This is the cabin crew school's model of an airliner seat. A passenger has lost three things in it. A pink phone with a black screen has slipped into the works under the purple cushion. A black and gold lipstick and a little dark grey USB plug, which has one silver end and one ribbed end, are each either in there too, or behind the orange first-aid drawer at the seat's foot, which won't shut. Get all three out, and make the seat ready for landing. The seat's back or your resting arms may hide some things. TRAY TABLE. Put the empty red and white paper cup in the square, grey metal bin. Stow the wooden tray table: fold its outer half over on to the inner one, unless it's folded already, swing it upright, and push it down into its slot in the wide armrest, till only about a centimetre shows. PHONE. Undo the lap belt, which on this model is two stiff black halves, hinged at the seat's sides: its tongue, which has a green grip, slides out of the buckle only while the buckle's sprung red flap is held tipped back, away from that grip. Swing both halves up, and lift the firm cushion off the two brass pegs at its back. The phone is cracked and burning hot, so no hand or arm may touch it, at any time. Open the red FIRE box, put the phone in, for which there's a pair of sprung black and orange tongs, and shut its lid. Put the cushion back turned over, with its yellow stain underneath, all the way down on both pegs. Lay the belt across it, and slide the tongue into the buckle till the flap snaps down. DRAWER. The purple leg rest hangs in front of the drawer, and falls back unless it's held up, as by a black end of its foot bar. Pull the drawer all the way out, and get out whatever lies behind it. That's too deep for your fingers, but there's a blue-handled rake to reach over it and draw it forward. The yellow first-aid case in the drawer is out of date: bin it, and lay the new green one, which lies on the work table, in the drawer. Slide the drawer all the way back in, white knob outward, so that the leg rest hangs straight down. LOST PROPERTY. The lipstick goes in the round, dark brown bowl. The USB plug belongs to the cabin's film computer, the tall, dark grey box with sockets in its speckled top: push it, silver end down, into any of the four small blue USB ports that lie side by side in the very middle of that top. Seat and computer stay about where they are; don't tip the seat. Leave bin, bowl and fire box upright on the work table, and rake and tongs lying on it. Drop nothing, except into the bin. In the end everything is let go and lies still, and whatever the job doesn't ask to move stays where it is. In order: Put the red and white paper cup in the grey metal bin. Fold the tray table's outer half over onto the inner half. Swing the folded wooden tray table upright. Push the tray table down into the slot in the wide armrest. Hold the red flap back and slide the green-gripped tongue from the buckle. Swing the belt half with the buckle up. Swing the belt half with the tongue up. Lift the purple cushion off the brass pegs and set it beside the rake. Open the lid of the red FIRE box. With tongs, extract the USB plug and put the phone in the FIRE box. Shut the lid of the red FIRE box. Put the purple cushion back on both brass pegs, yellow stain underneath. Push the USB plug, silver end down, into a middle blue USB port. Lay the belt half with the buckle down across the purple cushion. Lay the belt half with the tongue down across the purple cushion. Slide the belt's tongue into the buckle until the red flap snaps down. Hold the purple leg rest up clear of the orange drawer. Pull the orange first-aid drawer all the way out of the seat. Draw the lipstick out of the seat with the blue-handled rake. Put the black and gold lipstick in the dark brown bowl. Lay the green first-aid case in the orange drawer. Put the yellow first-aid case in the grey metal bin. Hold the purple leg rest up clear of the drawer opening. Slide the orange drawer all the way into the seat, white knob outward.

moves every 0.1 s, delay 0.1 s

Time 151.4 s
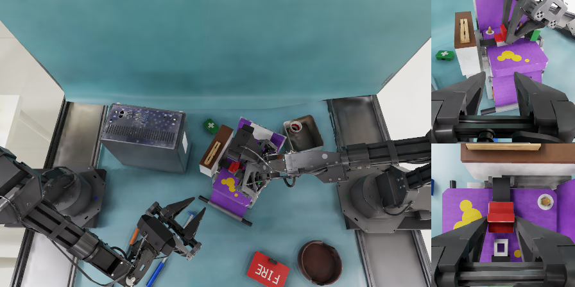C565 R511680313459588522546499589030 L486672287564522573575501434034

R487480506487501476500
R482481509487501477500
R477481512487501478500
R472485515488501479500
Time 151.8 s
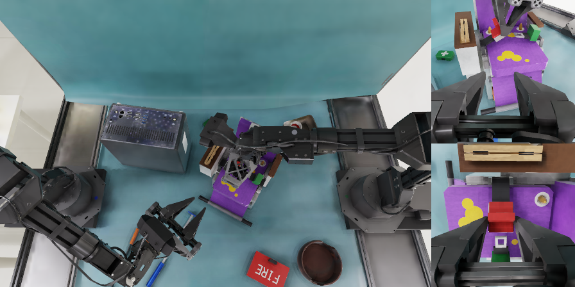C565 R508675315490599507547498588030 L486672287564522573575501434034

R470491515488501479500
R476498512490501483500
R482503509491500486500
R489504506494500493500
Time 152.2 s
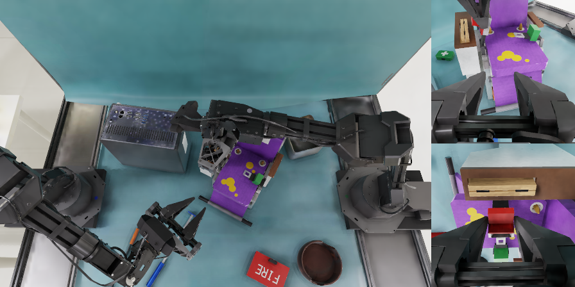C565 R500671319513599496547498588030 L486672287564522573575501434034

R494504503497500497500
R496504502499500500521
R497504502499500500521
R498502501499500500513
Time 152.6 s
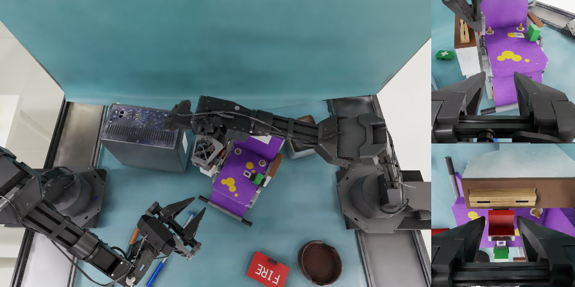C565 R499673319515599494547498588049 L486672287564522573575501434034

R499499501
R499498501
R499497501
R499497501
R500490501502500506500
R501483500504500511500
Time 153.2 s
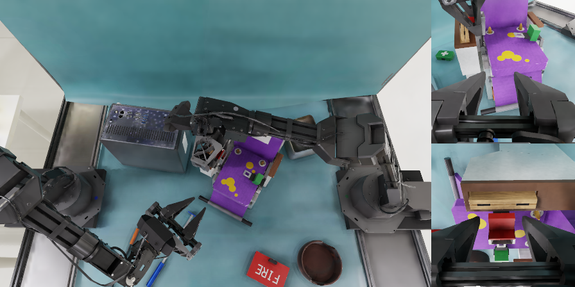C565 R498674320515599494547498588050 L486672287564522573575501434034

R504471498508500518500
R506461497510500523500
R505465496509499520500
R504474496506500514500
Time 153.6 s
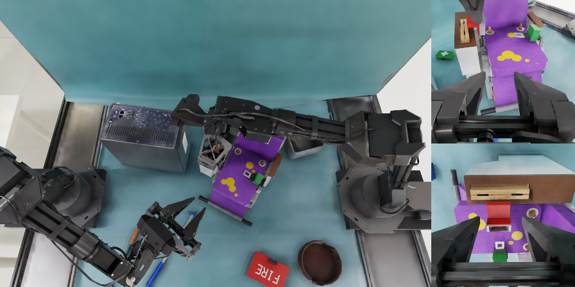C565 R499665320493600505547499588050 L486672287564522573575501434034

R503486498503500507500
R502491499501500504500
R502494500
R502494499
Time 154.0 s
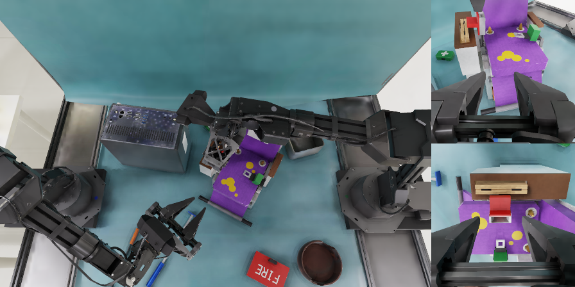C565 R500663319488599507547499588050 L486672287564522573575501434034

R502494499
R501494499
R502494499
R502494499
R501493499
R501494499
R501493499
R501493499
R501493499
R501493499
R501493499
R501493499
R501493499
R501495499
R501496499
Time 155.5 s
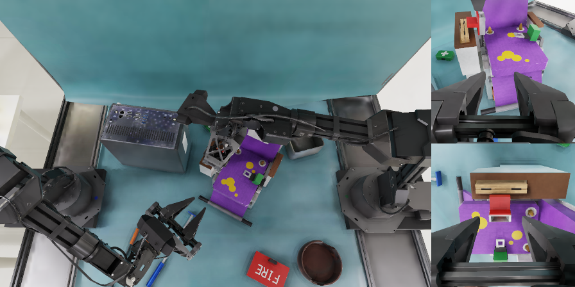C565 R500662319487599508547499588050 L486672287564522573575501434034

R501498500
hold
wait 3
R508500495499494499500 L510501503501497501500
R517500491498488499500 L520503506503494503500
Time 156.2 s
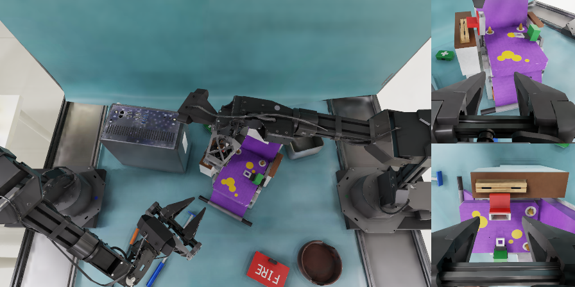C565 R501662319487599507545500589050 L487672287564522573575502434034

R537503482495476500500 L541505512506490506500
R552506473492466500500 L557507518507487507500
R563509469491461503500 L562508520506486507500
R566513467490461505500 L560507520505488506500
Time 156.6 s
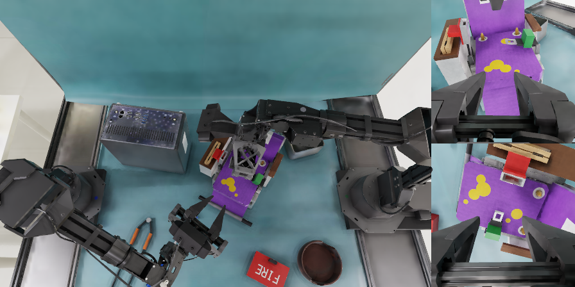C565 R517662309486599494506507600050 L504675291552521583582514445034

R567515467491462509500 L550505516504491504500
R567517468491463512500 L542502514503493503500
R564518467493465515495 L529499510501496501500
R561518467494467518495 L520498507
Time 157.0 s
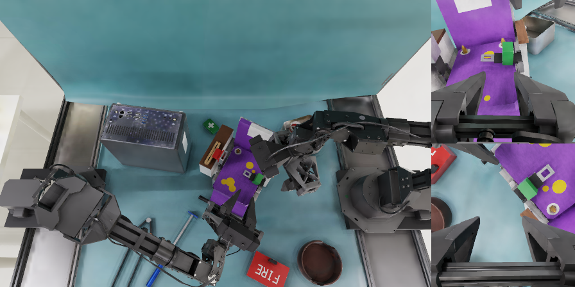C565 R541666297477595477455511589048 L519678295544519588585522453034

R549517471495473517500 L510495504
R539516476496479515500 L506495502
R525514484497487510500 L503494501
R515512490498492506500 L503494501
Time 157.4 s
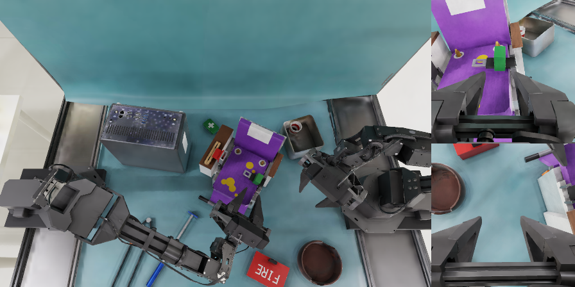C565 R557669288465587467429498570046 L521679296543519588586522453034

R506510495498497501500 L502494501
R501508498498500498500 L502494502
R499508500498501496500 L502494502
R498507500498501496500 L502494502
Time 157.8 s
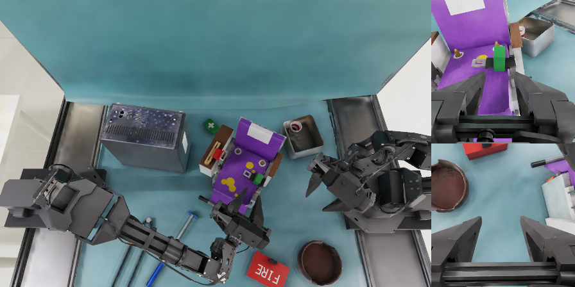C565 R559669287462586466427495568046 L521679296543519588586522453034

R498507500498500496500 L502494502
R498507500498500496500 L502494502
R498507499498501496500 L502494501
R498507499498501496500 L502495501
R498507500498501496500 L501496500
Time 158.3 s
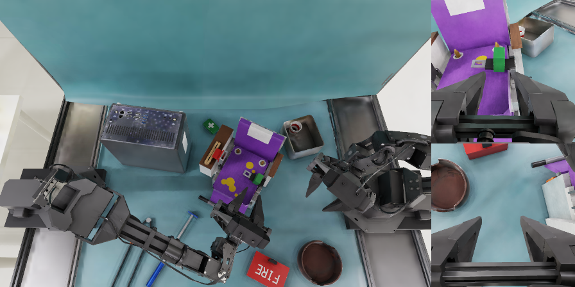C565 R559669287462586466427495568046 L522678296543519588586522453034

R498507500498501496500 L500496500
R498507500498501496500 L500497500
R498507500498501496500 L500496500
R498507500498501496500 L500496500
R498507500498501496500 L501496500
R499506499498500497500 L500496500
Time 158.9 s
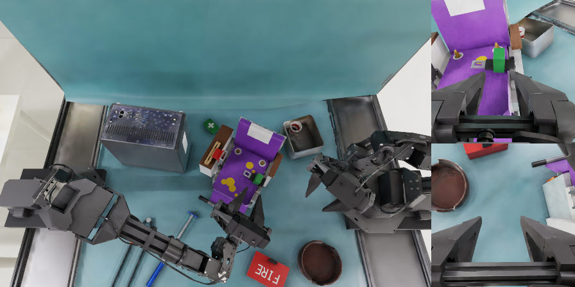C565 R559670287464586465427497568046 L522678296543519588586522453034

R499504500 L500497500
R500503500 L500496500
R500503500 L500497500
R501502499 L500496500
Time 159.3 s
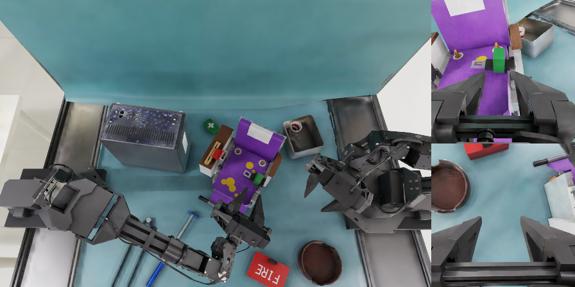C565 R558671287465586464427498568046 L522678296543519588586522453034

R501502499 L500497500
R500502500 L500496500
R500502500 L500496500
R501502500 L500496500
R501502500 L500496500
R501502499 L500497500
R500502499 L500496500
L500496500
L500496500
R501502500 L500496500
L500496500
L500496500
L500496500
L500497500
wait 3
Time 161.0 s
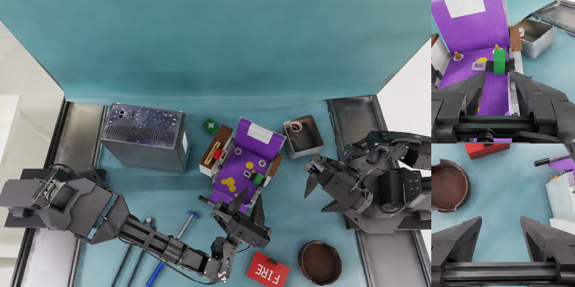C565 R558671287465586464427499568046 L522677296543519588586521453034

hold
L502502504501499501500
L503502508
L506504515
L508508521
L510509522
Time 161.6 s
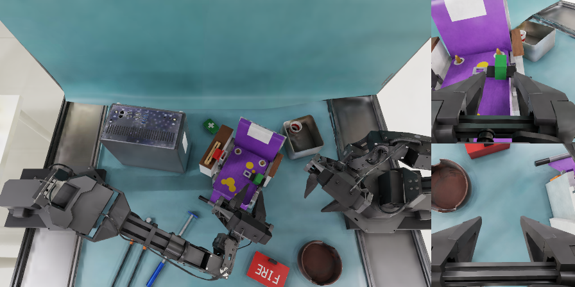C565 R558671287465586464427499568046 L523677300543519588586521454034

L510510520
L508511514
L506512510
L504512504
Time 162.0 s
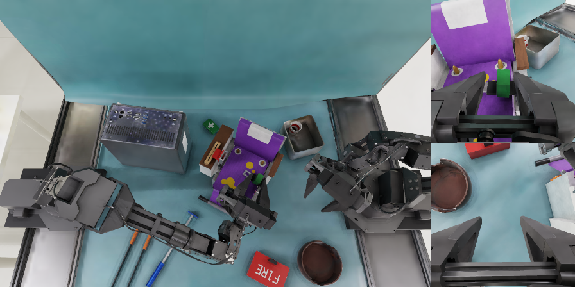C565 R558671287465586464427499568046 L526677307542519589586521454034

L503512501
L502511499
L501511499
L501510499501500502474
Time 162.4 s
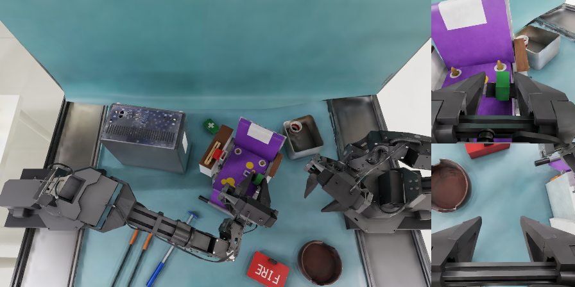C565 R558671287465586464427499568046 L526677307543519589586521454034

L501510499501500502474
L501510499501500502486
L501510499501500502493
L501510499501500502493
